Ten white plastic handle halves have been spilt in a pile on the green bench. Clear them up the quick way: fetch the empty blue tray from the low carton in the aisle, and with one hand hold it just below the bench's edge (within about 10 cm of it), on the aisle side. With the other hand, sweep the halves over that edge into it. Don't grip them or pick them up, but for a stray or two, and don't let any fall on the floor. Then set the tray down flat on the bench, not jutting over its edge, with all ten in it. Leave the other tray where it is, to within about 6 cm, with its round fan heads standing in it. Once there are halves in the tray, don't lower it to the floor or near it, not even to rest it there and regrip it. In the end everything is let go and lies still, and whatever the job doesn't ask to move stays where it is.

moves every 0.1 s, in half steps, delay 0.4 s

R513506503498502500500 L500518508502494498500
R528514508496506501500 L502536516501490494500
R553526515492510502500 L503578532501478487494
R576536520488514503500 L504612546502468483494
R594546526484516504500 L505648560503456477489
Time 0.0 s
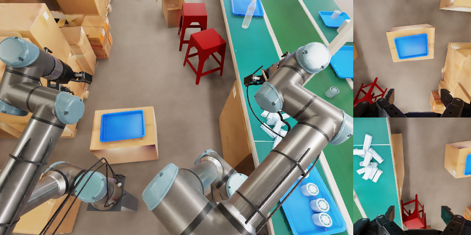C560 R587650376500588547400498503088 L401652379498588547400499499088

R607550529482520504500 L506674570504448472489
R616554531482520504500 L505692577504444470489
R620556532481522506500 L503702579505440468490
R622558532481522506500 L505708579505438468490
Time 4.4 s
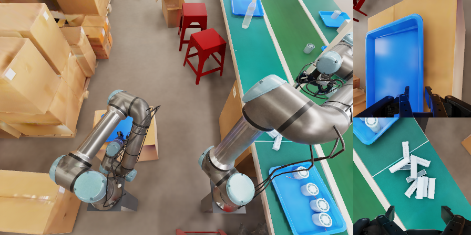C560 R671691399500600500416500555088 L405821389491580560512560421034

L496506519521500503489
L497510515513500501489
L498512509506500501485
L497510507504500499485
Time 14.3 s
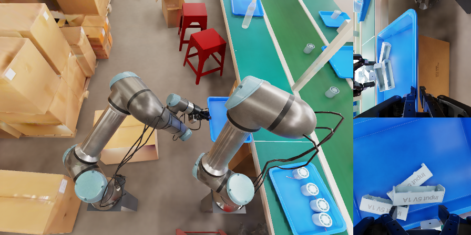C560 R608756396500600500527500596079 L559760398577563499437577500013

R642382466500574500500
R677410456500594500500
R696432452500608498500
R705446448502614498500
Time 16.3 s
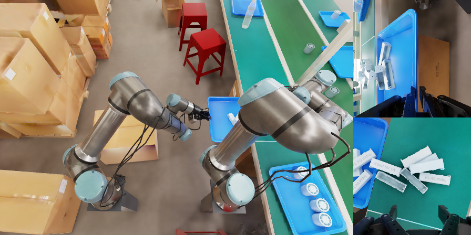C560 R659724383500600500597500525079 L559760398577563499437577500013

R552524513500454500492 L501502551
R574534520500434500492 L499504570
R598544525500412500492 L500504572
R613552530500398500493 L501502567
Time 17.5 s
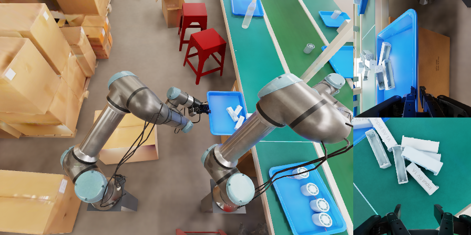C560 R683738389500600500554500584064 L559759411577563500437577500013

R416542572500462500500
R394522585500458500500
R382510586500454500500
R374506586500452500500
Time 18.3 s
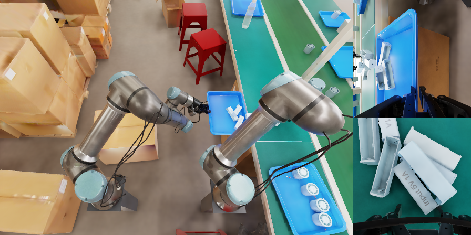C560 R675755400500600500528500596064 L559760411577563499437577500013

R353498547500446500500
R349498540500446500500
R346496528500446500500
R345496521502446500500
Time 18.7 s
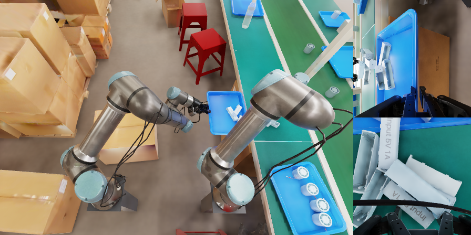C560 R659755409500600500507500600064 L559760411577563499437577500013

R344496510502452500500
R345498502502460500500
R344498498500484500500
R343498496500504500500
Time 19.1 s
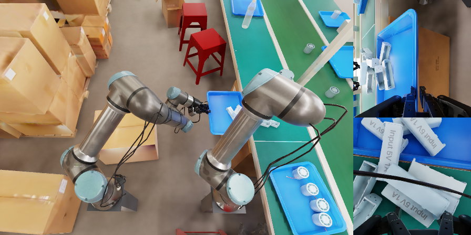C560 R641755415500600499484501599064 L559760411577563499437577500013

R343494496500524500500
R344490498500536500500
R387438497500532500500
R430388497500524500500
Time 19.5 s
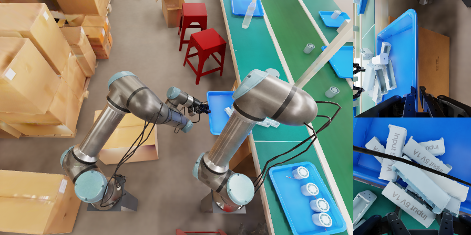C560 R620755415500600500469500595064 L559760411577563499437577500013

R505360487500506500500
R569348478502492500500
R628370469502478500500
R671396457502470500500
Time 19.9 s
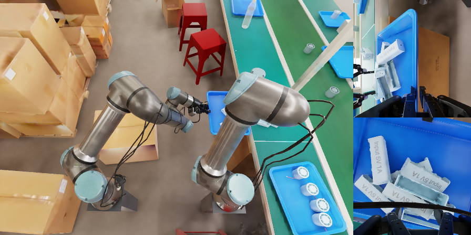C560 R606753415500600500481500598064 L559760411577563499437577500013

R696420452500464500500
R710438449500462500500
R705448448500462500500
R698456449500462500500
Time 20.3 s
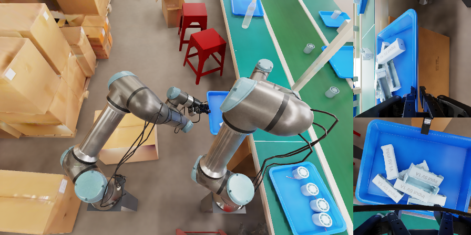C560 R614735412500600500478500598064 L559760411577563499437577500013

R665466457500468500500
R633474464500474500500
R589482476500484500500
R554490486500490500500
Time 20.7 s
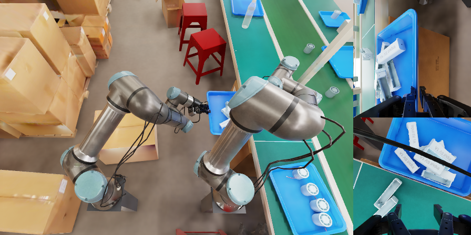C560 R635728407500600500465500594064 L559760411577563499437577500013

R527494492
R514498497
R506500499
hold
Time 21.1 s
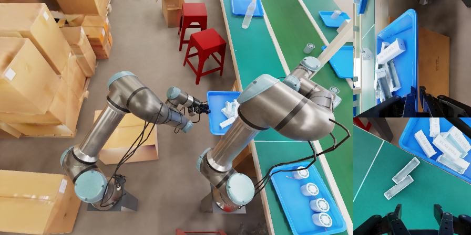C560 R653725403500600500455500589064 L559760411577563499437577500013

hold
hold
hold
hold
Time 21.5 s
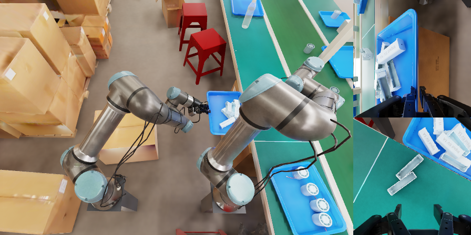C560 R655724402500600500453500589064 L559760411577563499437577500013

R509518496 L501500485
R523536493 L500500471
R542574488 L500500445
R556608483 L499500422
R552630484 L498500408
R542642486 L498500400
R522640487 L498500410
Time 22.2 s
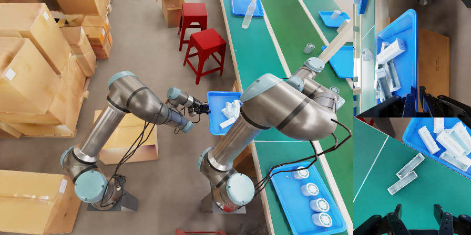C560 R656726402500600500453500588064 L559760409577563499437577500013

R503634487 L497500423
R464600469500508500500 L498500447
R430566452500514500500 L499500467
R402538436500520500500 L498500482
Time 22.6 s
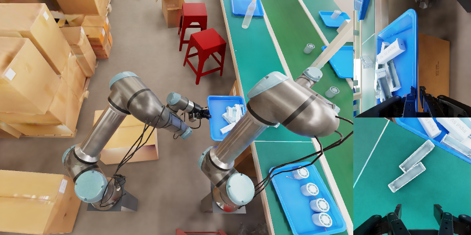C560 R663742400500600500453500588064 L559760398577563499437577500013

R381518428500524500500 L498500492
R369504429500528500500 L499500496
R363500430500532500500
R359498437500538500500
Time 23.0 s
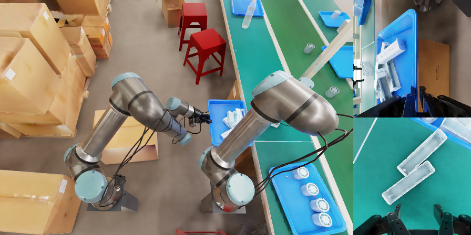C560 R660753397500600500455500590064 L559760392577563499437577500013

R354498445502544500500
R351498458502548498500
R347498469502550498500
R346498479500542500500
